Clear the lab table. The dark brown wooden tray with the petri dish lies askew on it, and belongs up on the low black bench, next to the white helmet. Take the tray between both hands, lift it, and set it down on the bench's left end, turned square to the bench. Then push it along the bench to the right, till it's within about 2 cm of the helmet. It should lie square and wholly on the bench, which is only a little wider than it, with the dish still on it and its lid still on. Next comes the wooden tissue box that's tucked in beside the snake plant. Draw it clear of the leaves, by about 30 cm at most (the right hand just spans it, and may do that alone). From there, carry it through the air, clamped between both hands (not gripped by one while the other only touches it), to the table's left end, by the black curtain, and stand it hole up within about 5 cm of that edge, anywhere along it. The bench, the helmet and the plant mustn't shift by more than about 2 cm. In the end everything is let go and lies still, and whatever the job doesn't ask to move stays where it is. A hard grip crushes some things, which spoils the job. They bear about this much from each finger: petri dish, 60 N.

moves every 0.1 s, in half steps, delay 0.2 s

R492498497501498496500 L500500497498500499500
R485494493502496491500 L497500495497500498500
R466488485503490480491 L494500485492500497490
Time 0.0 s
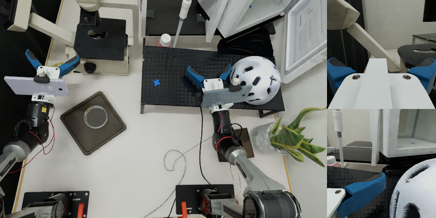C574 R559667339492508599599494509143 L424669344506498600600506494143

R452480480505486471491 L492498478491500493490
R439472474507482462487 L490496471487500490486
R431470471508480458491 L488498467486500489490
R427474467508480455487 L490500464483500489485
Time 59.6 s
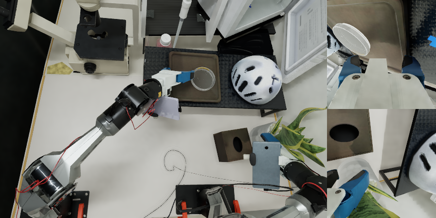C574 R616683266508588547487454588056 L535668328555569547416547529075

L529520492
L529522490499504504500
L527522491
L527522491
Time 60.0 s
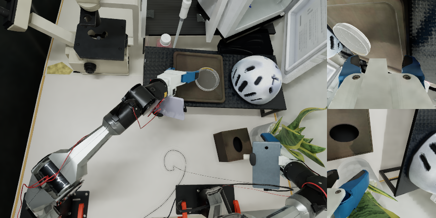C574 R616683266508588547487454588056 L538667328555569547416546530075

L527522491
L527522488
L522522489
L519522489
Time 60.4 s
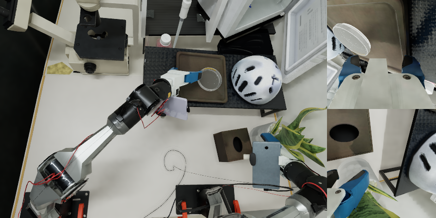C574 R616683266508588547487454588056 L541667329555569547416546530075

L517522491499504502500
L516522490
L516522490
L515522491
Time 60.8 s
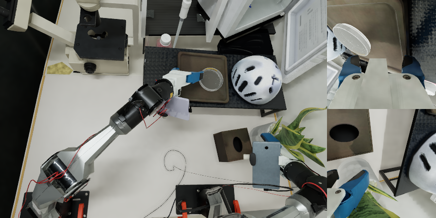C574 R616683266508588547487454588056 L542668328555569547416546530075

L515522491
L515522491
L513520490
L511516493
L507510495
L502504497
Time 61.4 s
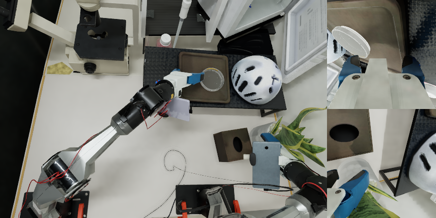C574 R616683266508588547487454588056 L543670328555570546417546531075

hold
L499496502
L499496502
L499496502
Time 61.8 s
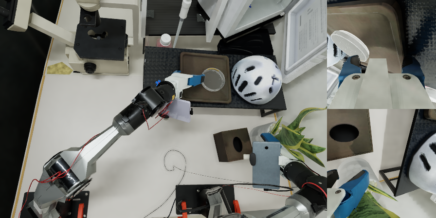C574 R616683266508588547487454588056 L544671327555570545417545531075

L499496502
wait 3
R499508502502498501500 L496494499
R496514502 L491488498
R492532504499496504500 L485478493497498500500
R488548508499494507500 L477468487
R486560512501494508500 L470462474491494498492
R486562514502494507500 L466460463487492494492
R487560513 L461474446476486491491
